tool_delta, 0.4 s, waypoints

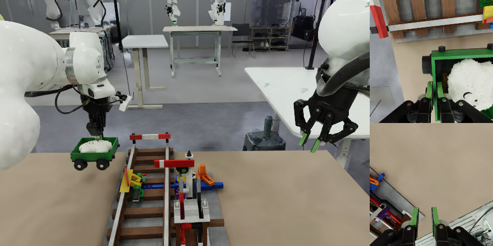R 286 317 549, -18 98 11, 72 21 -66, 19. L -291 441 806, 0 100 -1, 0 -1 -100, 5. Camera 557, 0 43 90, 100 1 0

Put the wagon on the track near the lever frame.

R500500500500500500499 L536595435501499448495
